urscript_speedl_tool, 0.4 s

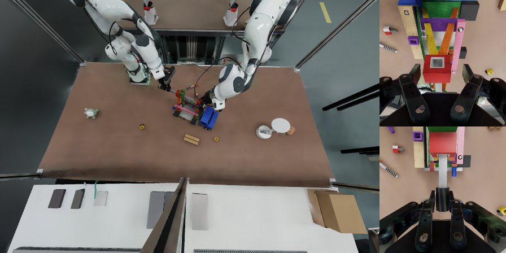R -162 766 554, 20 98 -9, -43 1 -90, 24. L 73 766 432, -44 88 21, -43 0 -90, 66. Camera 1053, 0 95 31, 100 0 0

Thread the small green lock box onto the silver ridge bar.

speedl(in_tool([0.000, 0.000, 0.000, 0.00, 0.00, 0.00]), a=5) # right
rq_move(255) # right
speedl(in_tool([0.000, -0.002, -0.001, 0.00, -0.01, 0.00]), a=5) # left
rq_move(56) # left
